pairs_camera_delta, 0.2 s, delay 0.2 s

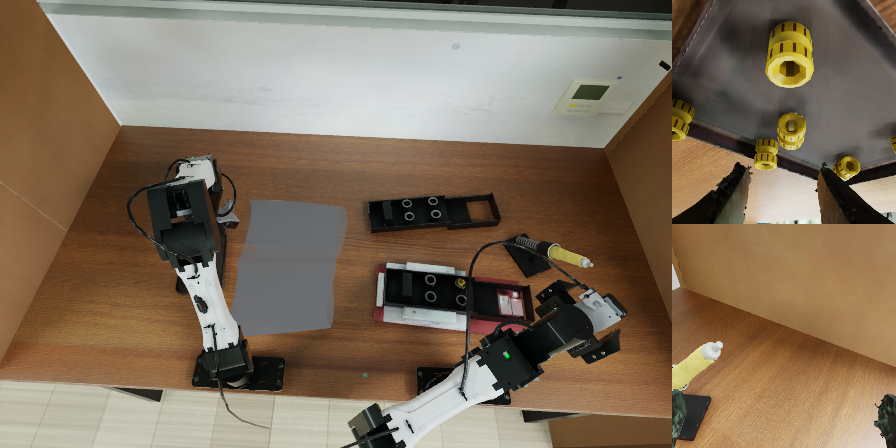R 484 161 707, 87 -26 42, 45 76 -47, 94. L -362 55 988, -36 73 58, 70 63 -35, 36. Camera 925, 2 -52 -85

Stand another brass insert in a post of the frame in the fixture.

R: position x=+0 y=+0 z=+0 rotation rx=+0.0 ry=-0.1 rz=+0.1 | L: position x=+1 y=+18 z=+27 rotation rx=-3.0 ry=+0.6 rz=-1.0 grip=+1
